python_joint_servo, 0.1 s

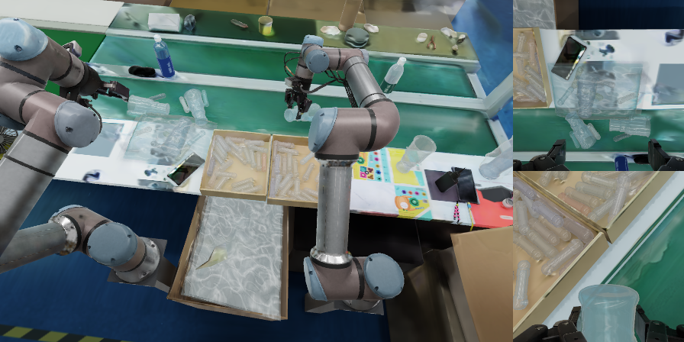R joints 97 -39 50 -78 -81 55, 679 -128 90, -39 10 -92, 71 67 -23, 58. L joints 72 -126 112 -101 -83 -15, 370 439 421, 46 -1 -89, 1 100 -1, 87. Camera -171 -30 1003, 51 3 -86, 11 -99 2
right.servo_j([1.692, -0.689, 0.879, -1.369, -1.416, 0.962])
right.gripper.move(0.058)
left.servo_j([1.250, -2.206, 1.955, -1.770, -1.440, -0.267])
left.gripper.move(0.087)

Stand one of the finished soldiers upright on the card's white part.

right.servo_j([1.659, -0.709, 0.903, -1.323, -1.449, 0.906])
right.gripper.move(0.019)
